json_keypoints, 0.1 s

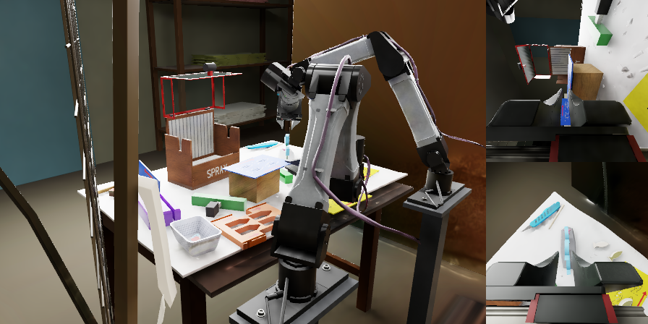R 501 -278 129, 54 -62 -57, -78 -63 -6, 28. L 273 -16 101, 97 -26 -3, -4 -3 -100, 13. Camera -345 777 427, 68 -67 -31, -71 -71 -1
{"right": {"points": [435.9, -204.4, 197.0, 519.7, -263.3, 130.1, 482.6, -293.4, 127.2]}, "left": {"points": [157.4, 15.1, 103.8, 272.7, -16.4, 84.2, 273.8, -15.5, 116.9]}}

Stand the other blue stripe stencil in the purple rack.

{"right": {"points": [435.9, -204.4, 197.0, 519.9, -263.2, 130.1, 482.4, -293.6, 127.2]}, "left": {"points": [154.2, 17.7, 88.5, 271.1, -6.2, 68.4, 272.2, -6.4, 100.0]}}
